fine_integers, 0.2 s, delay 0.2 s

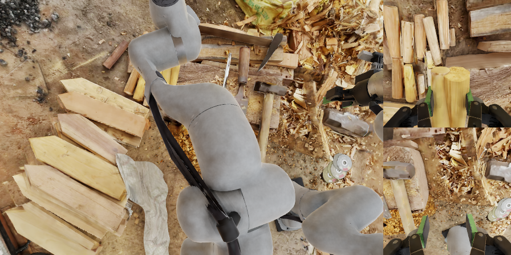R 353 -287 330, 0 1 -100, -41 -91 -1, 61. L 665 185 206, 0 -7 -100, -38 -92 7, 48. Camera 328 275 1031, 7 -11 -99, -23 -97 9
35317,-28730,33039,-30670,6513,-39,6051,66462,18532,20587,30144,-5898,229,4839

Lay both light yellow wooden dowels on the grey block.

35315,-28745,33042,-30670,6514,-45,6047,61620,13648,20981,30606,-6124,966,824
